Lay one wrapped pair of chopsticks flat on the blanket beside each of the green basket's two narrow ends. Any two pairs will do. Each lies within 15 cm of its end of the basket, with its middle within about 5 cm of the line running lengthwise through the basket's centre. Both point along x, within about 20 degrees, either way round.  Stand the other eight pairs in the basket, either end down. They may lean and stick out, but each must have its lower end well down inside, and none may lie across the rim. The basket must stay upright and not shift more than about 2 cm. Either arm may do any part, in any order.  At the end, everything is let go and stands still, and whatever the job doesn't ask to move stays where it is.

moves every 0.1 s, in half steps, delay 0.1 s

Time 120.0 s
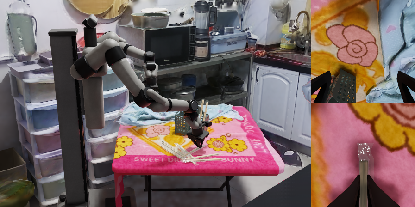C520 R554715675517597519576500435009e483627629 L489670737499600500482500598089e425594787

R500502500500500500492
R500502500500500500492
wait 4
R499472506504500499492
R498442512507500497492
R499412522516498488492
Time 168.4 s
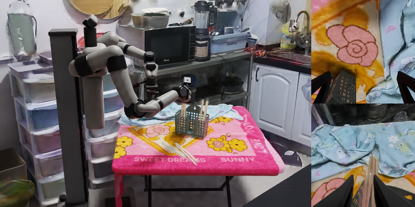C520 R534666733491544589599513503028e472642628 L489670737499600500482500598089e425594787

R500504498
R500504498
hold
hold
R500496488 L497498504
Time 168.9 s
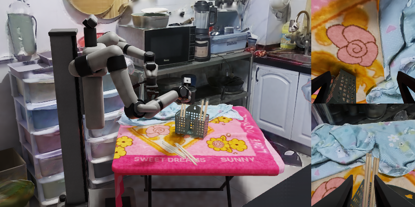C520 R534667733491545589599513503029e472642627 L489670737499600500482500598089e425594787

R498494475 L497496508
R496490469 L497496510
R496492471 L497496510
R492500473496498499500 L497494510
R488506474494496497500 L497492510
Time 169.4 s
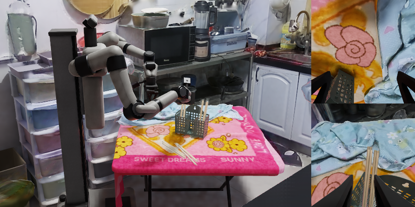C520 R533666727492546588599512503029e471641623 L488670739499600500481500598089e424592787

R486508474492496497500 L494490511e496470497
R482508473492494497500 L494490511e496470497
R482508473490494497500 L500490516
R487508476492496497500 L503492519
R487512480490496497500 L502492516
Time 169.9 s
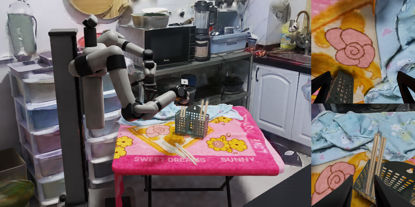C520 R530668721490552585599509506029e470640617 L486668740498600499482501598089e423588787

R483514479488494496500 L500490516
R481516479486492496500 L500490516
R485512478487492494500 L500490516
R485512480487492494500 L500490514
R490508486492496497500 L499492510e499478496
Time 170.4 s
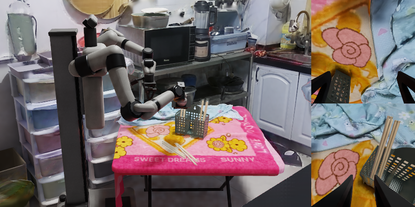C520 R526672716488560579599506510029e470637613 L485667743498600499482500598089e421585787

R490510486492496497500 L501494508e499478494
R486512484489494494500 L502496510
R483516481485492494500 L507494507
R485514482485492494500 L501496506
R488512484489494494500 L501498508
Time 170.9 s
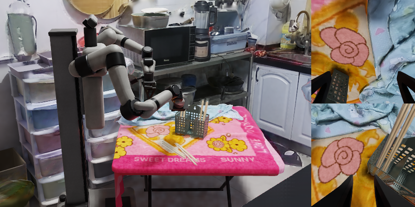C520 R522676712487568572599503515029e470634610 L485666744499600499482500598089e421581786

R488512484489494494489 L499498510
R487516482487492494489 L499500510
R484516484485492494493 L499500510
R484516484485492494500 L499500508
R490508488488494496500 L499500508
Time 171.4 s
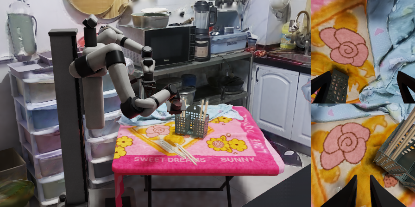C520 R518681709487577563598500521017e470631607 L485666745499600499482501598089e420581786

R492508487488494496500 L499500508
R490512484485492492500 L499502508
R484516484483490491500 L499504508
R486514486485492494500 L499504508e501488494
R490512486485492494500 L499502508e501486494
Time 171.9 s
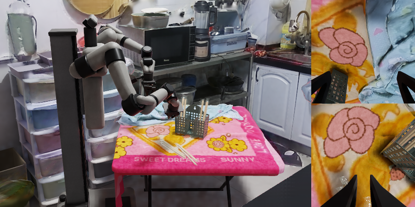C520 R514685705487584552596498527017e472627607 L484666746499600499482501598089e420580786

R488514484483490491500 L507496507
R486516484481490491500 L512494502
R492510487485494494500 L503500505
R494510489485494494500 L503502505
R492514487481490491500 L501502504
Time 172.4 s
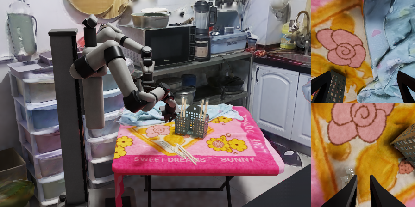C520 R511690701489592538594497534017e474624607 L484667747499600500482500598089e420578786

R488516488481488491500 L501502504
R497506493489494494500 L501500504
R499504494489496494500 L501502504
R495510491483492491500 L501502504
R489512492481490493500 L501502504
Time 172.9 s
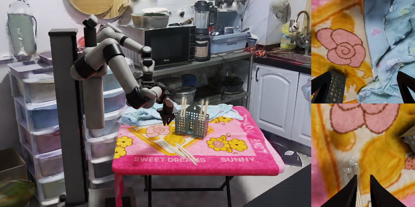C520 R508693698493597525591496542017e476621609 L484667747499600500482500598089e420578786

R497506495487494494500
R503502496489494492500
R499508492485492494500
R495508491485492494500
R499504496487494494500
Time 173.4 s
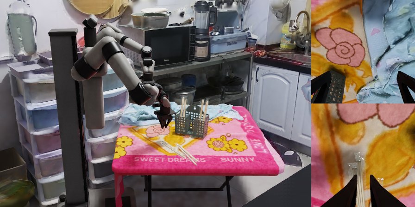C520 R506696696496599511587498549017e479618613 L484667748499600500482500598089e420578786

R500500498491496495500 Le503492494
R500502498492496497500 L500502502e503490494
R500504498494498497500 L504496499
R499506496492498497500 L507496497
R499504496492496497500
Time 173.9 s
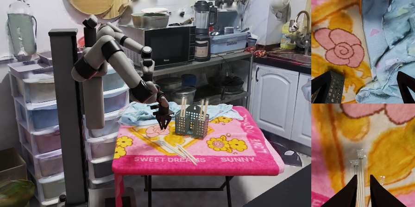C520 R505698695500600504585498552017e480616616 L484668748499600500482500598089e420577785

R499502496494496497500
R502500498
R502504500
R502506500
R502510500
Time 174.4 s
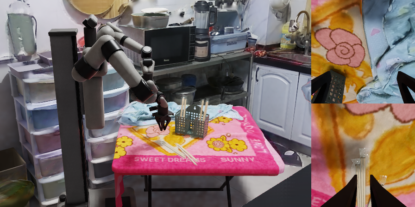C520 R505699694501600501584499554017e481616617 L484667748499600500483500598089e420577785

R500510502
R500510502
R497510506
R499506504
R497504504
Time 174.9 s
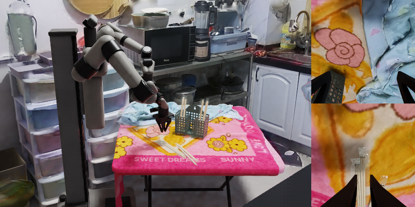C520 R505700693501600500585499553017e481617617 L484667748499600500482500598089e420577785

R499502504
R499500504
R499500504
R499500504
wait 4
R498530498498500500500
R499560496
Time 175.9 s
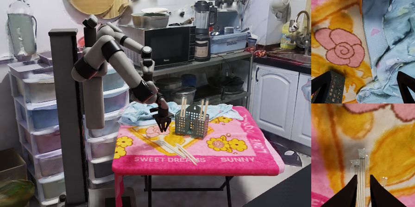C520 R506701694502600500584499554017e481617618 L484667748499600500482500598089e420577785

R495566495
R496550499
R501534504
R501528504
R507516491
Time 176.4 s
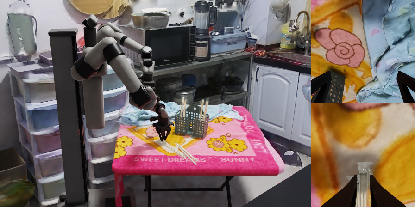C520 R505714693501600499584500554017e479623620 L484667748499600500482500598089e420577785

R515502482
R516496484
R513498480
R513498482
R513498480
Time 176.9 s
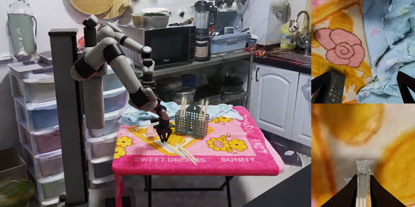C520 R507716691501600500584499555017e478624619 L484667748499600500482500598089e420577785

R513500480
R513498480
R513498480
R515498478
R511498483
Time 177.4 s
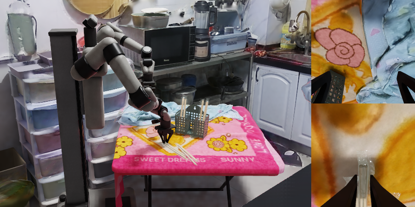C520 R508716689501600500584499555017e478623617 L484667748499600500482500598089e420577785

R508500487
R505502491
R505502491498502500483
R507500491498502500483
R503500490498502500492
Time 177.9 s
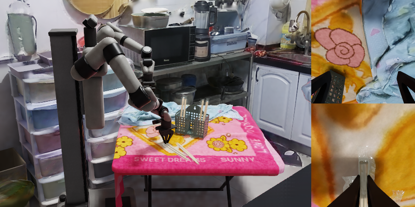C520 R509716688501600500584499555009e478623617 L484667748499600500482500598089e420577785

R503500492498502500492
R503500492498502502492
R503500492
R503500494
R503500494
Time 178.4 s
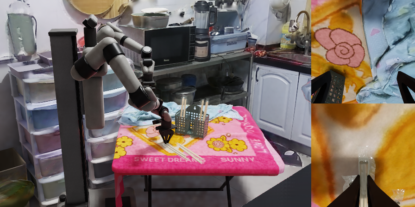C520 R509716688501600500584499554009e478623617 L484667748499600500482500598089e420577785

R503500496
hold
hold
R503472507502502500492
R506444513506504501492
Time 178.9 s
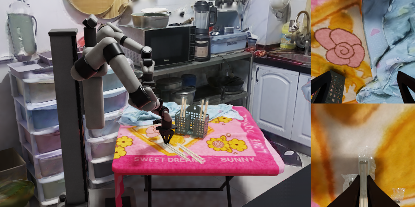C520 R510715687501600499584500554009e478622616 L484667748499600500482500598089e420577785

R523412536520508501492
R535396550532512503492
R539396548536516505492
R533404547535516507492
R535408552535516507492
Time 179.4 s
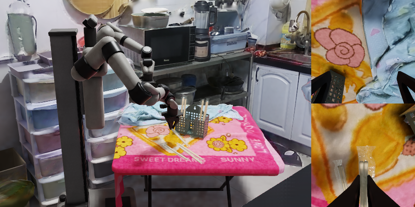C520 R518694694498598519590494543009e479617611 L484667748499600500482500598089e420577785

R533410553537514508492
R533416549537514508492
R536420546535516507492
R536422546535516507492
R536424546538516506492
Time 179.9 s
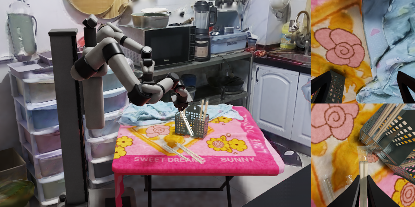C520 R530672703498588547596489525009e478618609 L484667748499600500482500598089e420577785

R536426546540514506492
R536430542537514508492
R537434540537516508492
R539438536537516508492
R538446532537516508492
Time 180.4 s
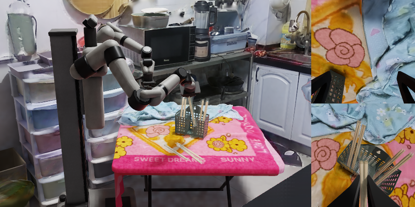C520 R541653711502569572599490507009e478624612 L484667748499600500482500598089e420577785

R540450530537516508492
R538454528537518508492
R538456528537518508492
R535464525535516507492
R531472521532514505492
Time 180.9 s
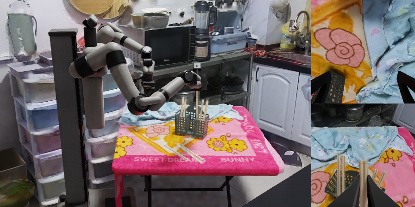C520 R552642715511545588599497489009e477633618 L484667748499600500482500598089e420577785

R522480517526510504492
R515488518520508503492
R515490520514506502492
R513490520512504502492
R512488516512504500492
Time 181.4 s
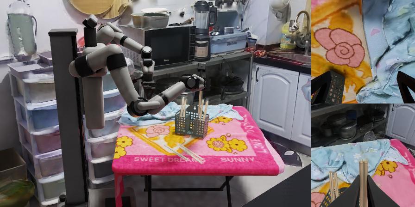C520 R558640718517531594598504481009e475638624 L484667748499600500482500598089e420577785

R510490514510504499492
R506494513508504501492
R506492513508504501492
R508490511510504499492
R507492509508504499492
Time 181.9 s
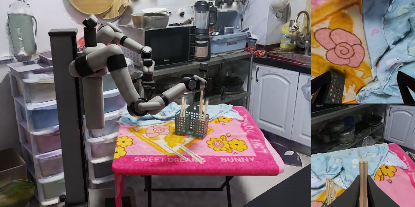C520 R560639720519526595598506479009e475639627 L484667748499600500482500598089e420577785

R503494507
R501492506
R499492506
R499492504
R499492504
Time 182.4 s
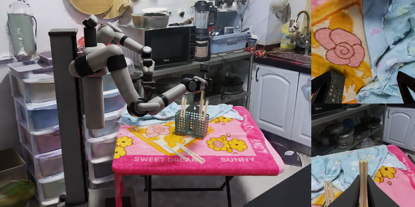C520 R561640721520524595597506478009e475640628 L484667748499600500482500598089e420577785

R499494504
R499494504
R500496502
hold
hold
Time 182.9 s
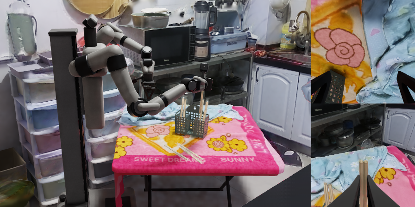C520 R561639721521523595597506477009e475640629 L484667748499600500482500598089e420577785

hold
R498528498
R495560493
R493582491499498504492
R491590491497498506492
R489582494
R488572496
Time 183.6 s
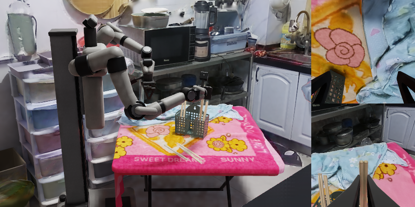C520 R561651720521521595597506477009e472644629 L484667748499600500482500598089e420577785

R490552497
R490542499
R492536501
R492538499
R492536499
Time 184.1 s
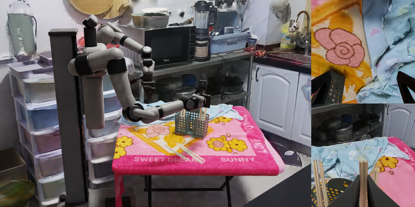C520 R560661718521522595597506477009e469646629 L484667748499600500482500598089e420577785

R492532501
R494524501
R494520501
R494520501
R494520501
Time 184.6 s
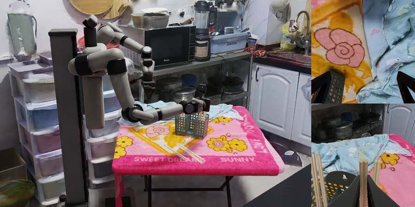C520 R560666718521522595597506477009e469647630 L484667748499600500482500598089e420577785

R494520499
R496518499
R496514501498498500522
R496510501498498500522
R496508501498498502518
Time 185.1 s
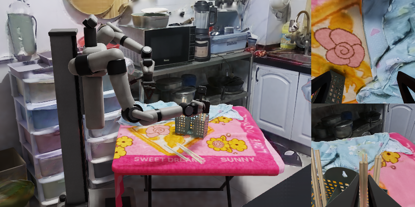C520 R559669718521522595597506477019e468647630 L484667748499600500482500598089e420577785

R496508501
R496508501
R498506500
R498504500
hold
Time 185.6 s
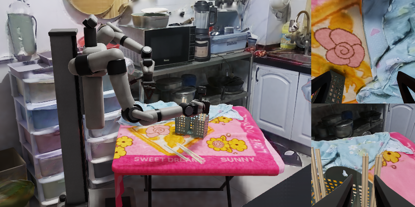C520 R559669718521522595597507477029e468647630 L484667748499600500482500598089e420577785

hold
R491498478
R482496455498498500500
R469506439484492496500
R464522432473488494500
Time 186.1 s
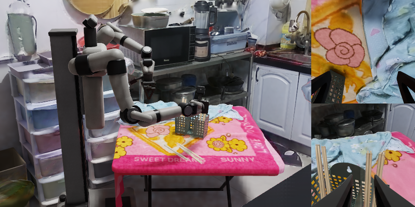C520 R556669713519525595598505479029e467647626 L484667748499600500482500598089e420577785

R462528440467484493500
R463530452463482492500
R465530461463482492500
R471522463465482489500
R471526465465482489489
